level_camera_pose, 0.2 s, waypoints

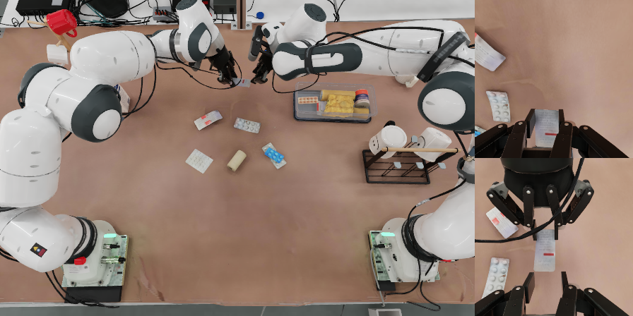R 53 895 674, -42 90 10, 19 -2 98, 40. L -33 931 685, 35 93 -7, 18 1 98, 36. Camera 1038, -2 93 36, 100 2 0
R513724418458590510519498598040 L492733421535593493518501598036

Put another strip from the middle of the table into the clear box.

R510724418456589508519500598040 L492733422535593493518500598000
